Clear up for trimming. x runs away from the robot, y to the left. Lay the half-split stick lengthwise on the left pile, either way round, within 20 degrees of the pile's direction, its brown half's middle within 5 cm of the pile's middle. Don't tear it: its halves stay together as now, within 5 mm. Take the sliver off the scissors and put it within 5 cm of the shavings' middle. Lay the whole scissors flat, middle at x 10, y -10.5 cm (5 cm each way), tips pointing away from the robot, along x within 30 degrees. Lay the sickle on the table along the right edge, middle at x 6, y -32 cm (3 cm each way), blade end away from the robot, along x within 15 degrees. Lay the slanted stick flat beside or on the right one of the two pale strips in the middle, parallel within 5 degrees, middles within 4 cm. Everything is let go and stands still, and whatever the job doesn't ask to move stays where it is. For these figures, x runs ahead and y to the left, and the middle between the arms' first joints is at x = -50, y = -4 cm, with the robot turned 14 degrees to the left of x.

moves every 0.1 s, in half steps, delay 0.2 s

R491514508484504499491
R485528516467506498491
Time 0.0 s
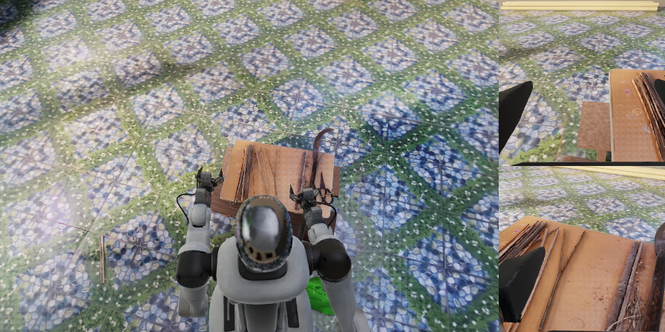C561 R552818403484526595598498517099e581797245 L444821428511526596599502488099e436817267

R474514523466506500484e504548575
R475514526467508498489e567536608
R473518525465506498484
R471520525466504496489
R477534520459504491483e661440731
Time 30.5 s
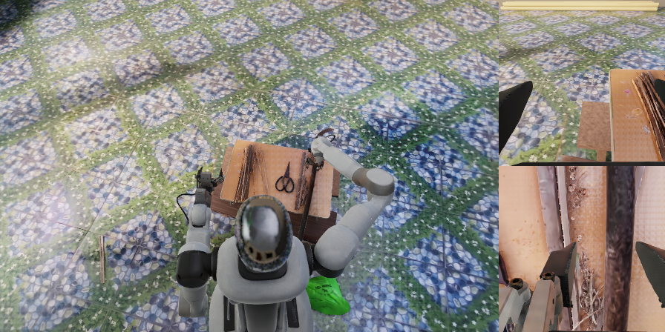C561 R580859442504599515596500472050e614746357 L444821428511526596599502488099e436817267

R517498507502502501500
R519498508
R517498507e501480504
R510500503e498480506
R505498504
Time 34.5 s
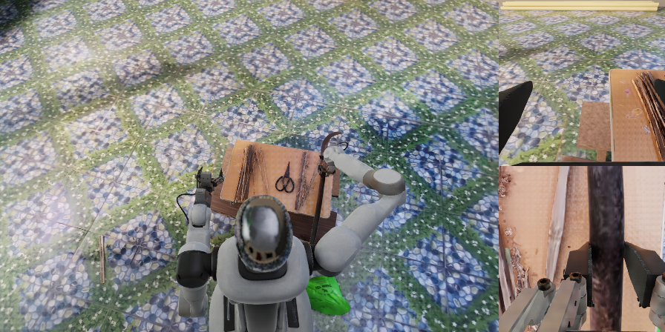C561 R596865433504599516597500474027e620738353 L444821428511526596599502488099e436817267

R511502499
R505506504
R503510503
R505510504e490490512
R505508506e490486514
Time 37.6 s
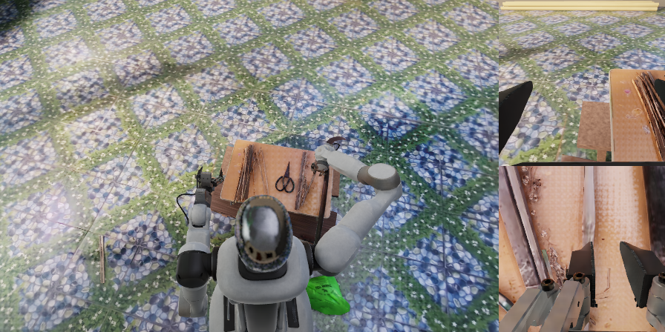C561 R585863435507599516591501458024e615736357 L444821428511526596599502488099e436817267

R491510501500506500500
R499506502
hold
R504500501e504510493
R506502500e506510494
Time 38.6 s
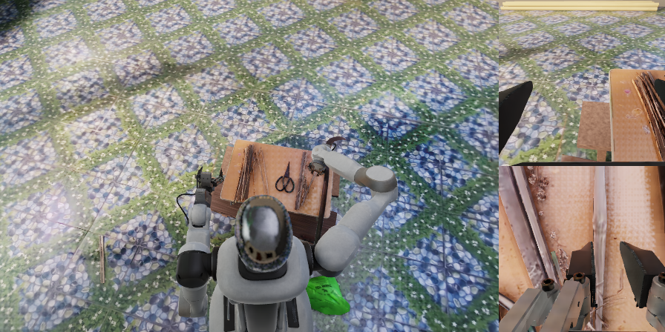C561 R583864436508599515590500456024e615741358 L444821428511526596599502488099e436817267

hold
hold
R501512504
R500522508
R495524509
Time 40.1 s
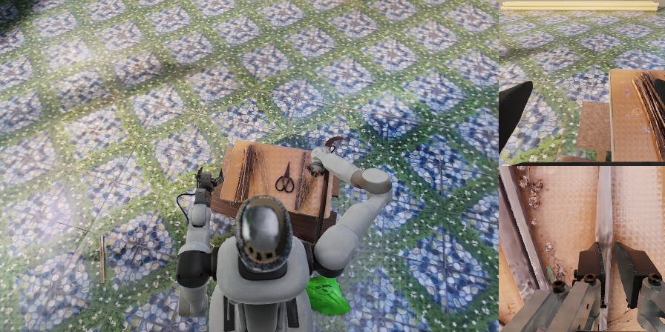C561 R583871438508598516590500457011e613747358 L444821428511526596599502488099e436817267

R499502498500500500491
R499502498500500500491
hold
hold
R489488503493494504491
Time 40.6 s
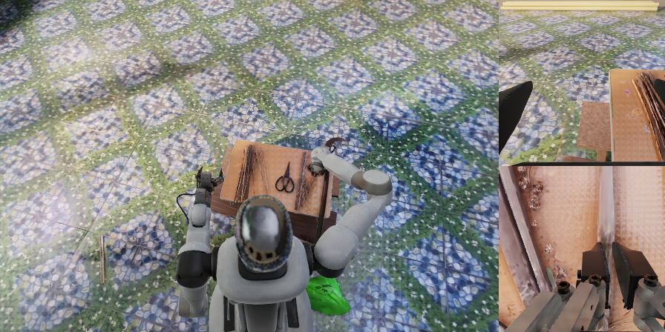C561 R583871438507598516590501456011e613748358 L444821428511526596599502488099e436817267

R479476508486488506491
R463462526500486500491
R448454539514486496491
R427470519509482499491
R417484510504482501491
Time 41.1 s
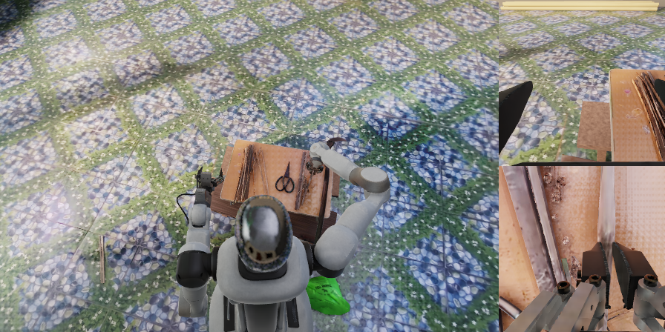C561 R577866440506599515594500465010e610747360 L444821428511526596599502488099e436817267

R418492508502484501491e474512517
R452492506502490501491e484510510
R449496503499490502491
R440498505500488500491
R420496507502484501491
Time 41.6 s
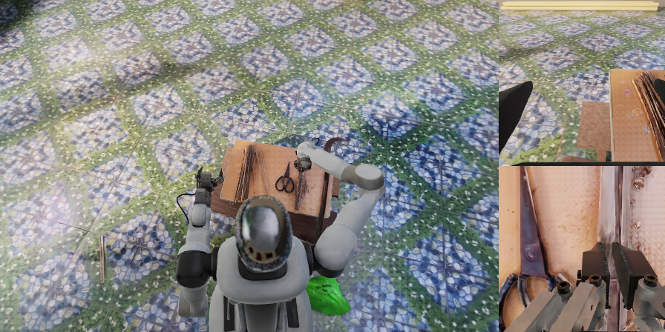C561 R562864441504599516597500476010e605747364 L444821428511526596599502488099e436817267

R452496506502490501491
R453496504500490500491
R439496507500488500491
R420494507502484501491
R453494509502492501491
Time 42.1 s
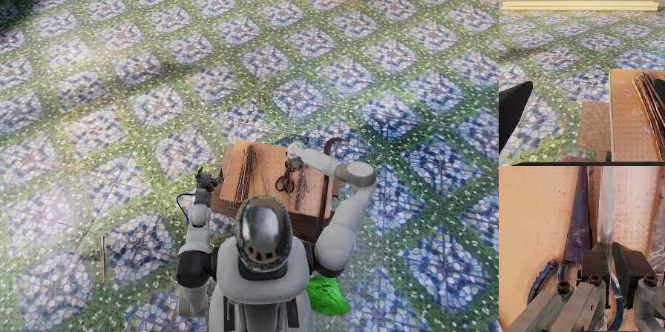C561 R546864441502599516599500487010e599748368 L444821428511526596599502488099e436817267

R455496509502492501491
R443496510502488499491
R420496507500484500491
R450496506500490500491
R464500510502494501491e468488515
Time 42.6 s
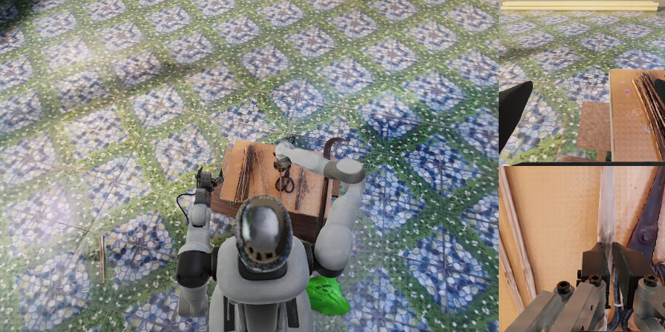C561 R530864442500599517600500499010e590749372 L444821428511526596599502488099e436817267

R460504509502492501491e464488516
R451504508502490501491
R462502507502492501491
R477502508
R489510503
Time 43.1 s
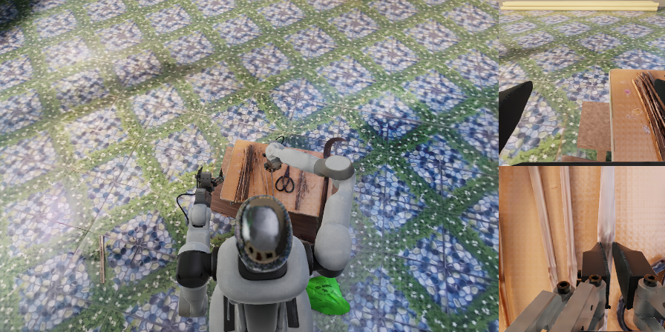C561 R520865442498598517600500506010e582749376 L444821428511526596599502488099e436817267

R497516503e481494507
R499516504e481492507
R500510508
R500510508
R498512506
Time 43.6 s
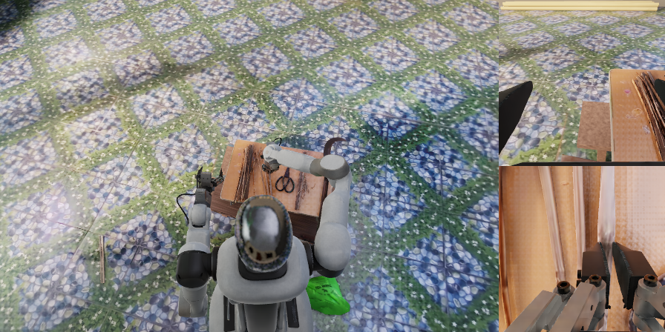C561 R518869442498598517600501507010e578749377 L444821428511526596599502488099e436817267

R497512503
R497508503500500500514
R499502504500500500508e490490505
R499500504500500500505e493488504
R500496506
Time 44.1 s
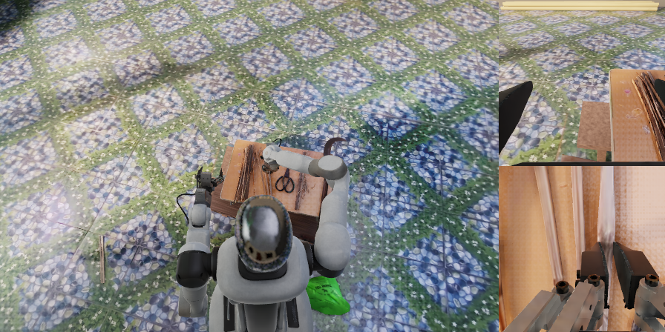C561 R518871442498599517600501507018e577750377 L444821428511526596599502488099e436817267

R498496506
R498496506
R499496504
R497496503
hold
hold
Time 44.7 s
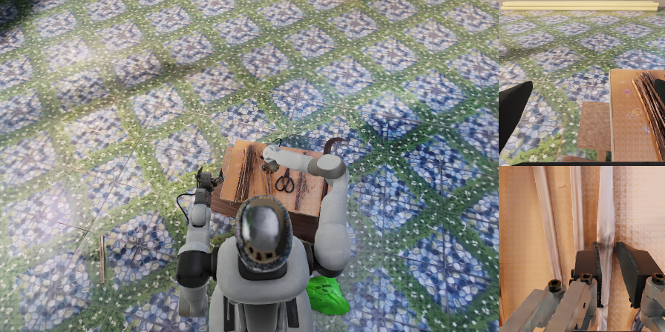C561 R518871443499599517600500507018e576748377 L444821428511526596599502488099e436817267

hold
hold
R502458499
R502416499
R507408498506506500518
R510426488510512501518
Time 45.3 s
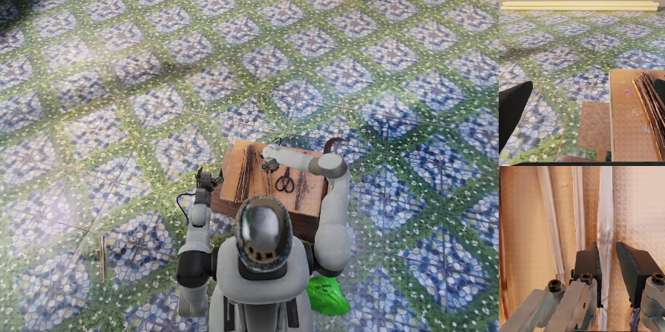C561 R519863443499599517600500506018e579745377 L444821428511526596599502488099e436817267

R516444474508514500534e556486482
R518442474511516499525e555496479
R514444475513516500536
R513446472510516501525
R516442476510516501536
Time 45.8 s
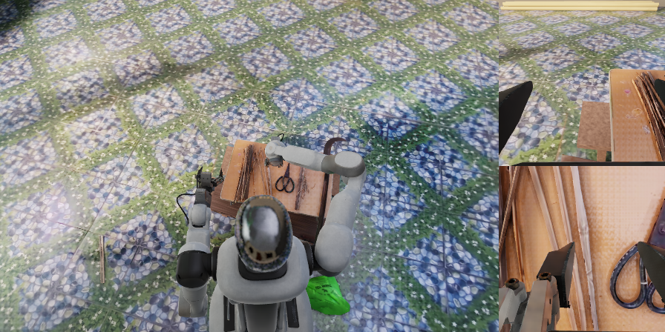C561 R524846440503596528600499491062e591739374 L444821428511526596599502488099e436817267

R522442477513518500525e542506477
R510466482506508500516e528516484
R496494486
R497502495
R501504496
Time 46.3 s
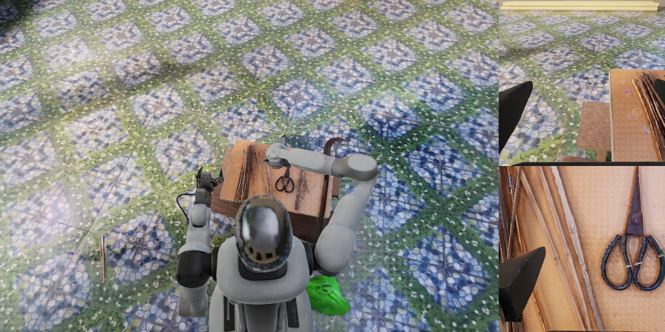C561 R527836437506594534598501480098e598737370 L444821428511526596599502488099e436817267

R501504496
R501504496
hold
hold
hold
hold
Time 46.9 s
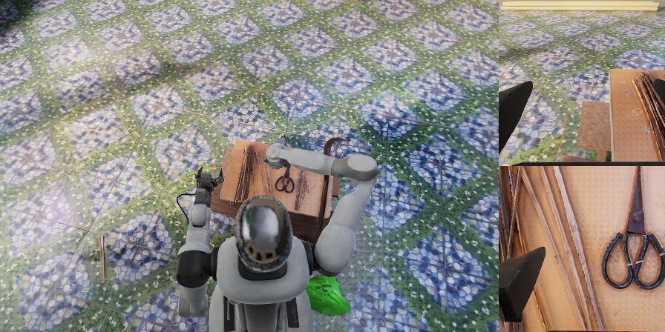C561 R527836437506594534598500480098e598738370 L444821428511526596599502488099e436817267

hold
hold
hold
hold
hold
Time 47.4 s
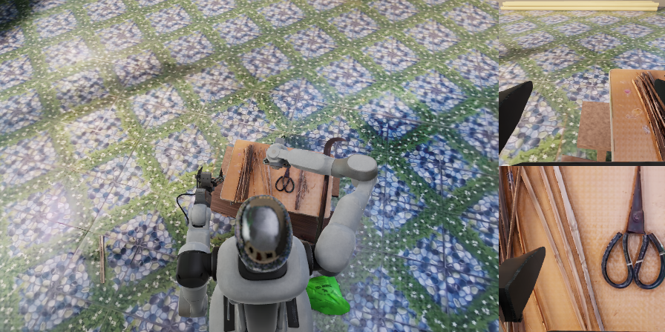C561 R527836436506594533598500480098e598738370 L444821428511526596599502488099e436817267

hold
hold
hold
hold
hold
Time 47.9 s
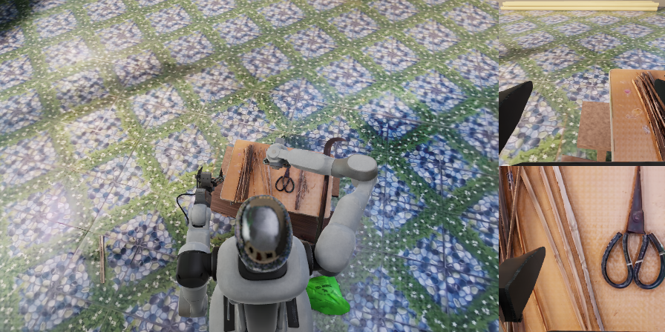C561 R527836436506594533598500480098e599738370 L444821428511526596599502488099e436817267

done
